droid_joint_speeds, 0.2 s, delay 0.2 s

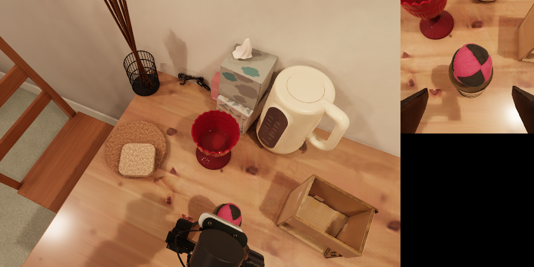R joints -3 83 75 -44 -1 -1, 383 -16 225, 61 -2 -79, -3 -100 0, 85. Camera 313 -6 784, 42 17 -89, 37 -93 -1

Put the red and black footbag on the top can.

[-0.01, -0.03, -0.01, -0.02, 0.00, -0.01, 0.00]
